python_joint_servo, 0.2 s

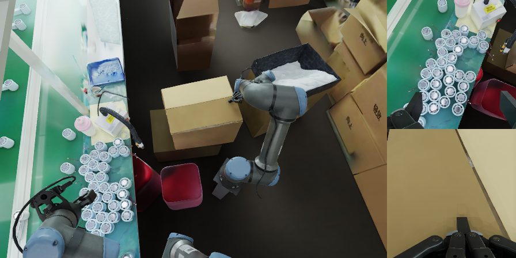R joints -154 -125 -106 -62 133 -101, 266 -742 -12, 49 55 -68, 54 -80 -26, 0. L joints -74 -66 -85 -95 72 33, 409 200 549, 45 -19 -87, -38 -93 0, 87. Camera 40 39 1359, 21 -32 -92, -83 -56 0
right.servo_j([-2.685, -2.173, -1.849, -1.083, 2.318, -1.768])
right.gripper.move(0.000)
left.servo_j([-1.290, -1.157, -1.477, -1.665, 1.262, 0.584])
left.gripper.move(0.087)

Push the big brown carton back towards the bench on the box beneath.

right.servo_j([-2.720, -2.165, -1.787, -1.177, 2.297, -1.828])
right.gripper.move(0.040)
